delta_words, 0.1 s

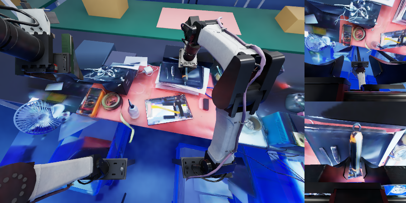R 185 436 441, 9 93 36, 99 -5 -12, 37. L -275 242 225, 0 89 46, 100 -1 2, 87. Camera 542, -1 88 48, 100 1 0

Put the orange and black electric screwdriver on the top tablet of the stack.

R left 14 up 3 away 13 tipaway 5 ccw 2 tipleft 3 close 37 L right 0
